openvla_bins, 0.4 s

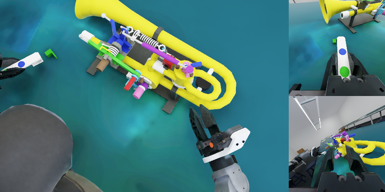R 115 33 806, -38 -90 19, 77 -20 61, 26. L -328 -81 980, 73 -22 64, 53 77 -35, 24. Camera 949, 0 -36 -93

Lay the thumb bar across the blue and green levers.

128 128 128 128 128 128 80 128 128 128 128 128 128 17
